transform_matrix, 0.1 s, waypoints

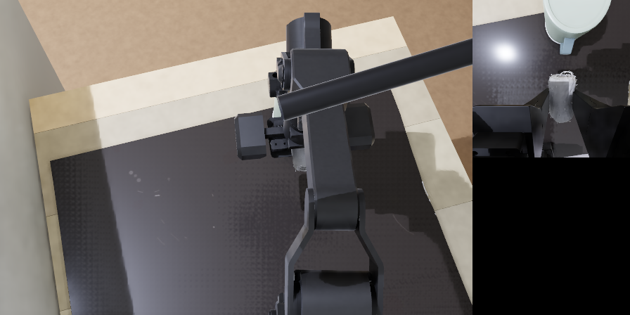R 260 -79 133, 8 -5 -100, -18 -98 3, 22. Camera -70 109 927, 39 -11 -91, -26 -96 0
matrix: 0.980 -0.182 0.081 0.260 -0.178 -0.983 -0.047 -0.079 0.088 0.031 -0.996 0.133; gripper: 0.022

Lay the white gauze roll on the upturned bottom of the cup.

matrix: 0.980 -0.176 0.093 0.326 -0.172 -0.984 -0.048 -0.105 0.100 0.031 -0.995 0.176; gripper: 0.013
